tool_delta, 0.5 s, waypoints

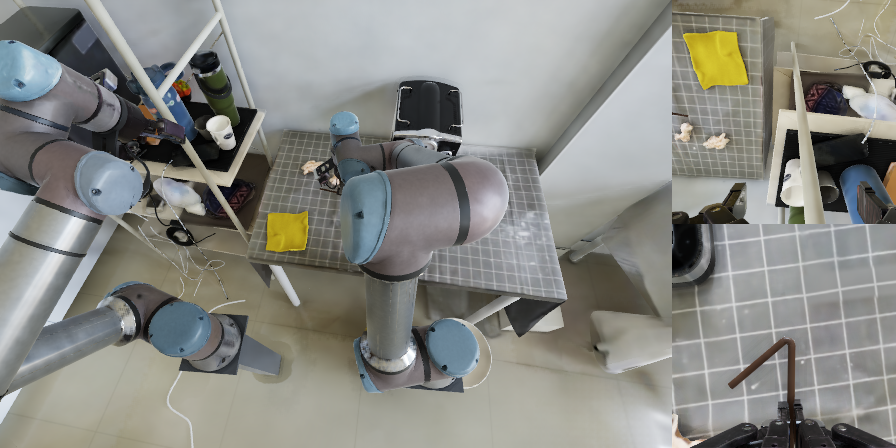R 3 865 613, 0 100 -1, -28 -1 -96, 5. L -412 496 514, 4 87 49, -100 0 8, 88. Camera 930, -3 87 49, 100 4 0

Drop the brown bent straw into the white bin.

R519551468500500510495
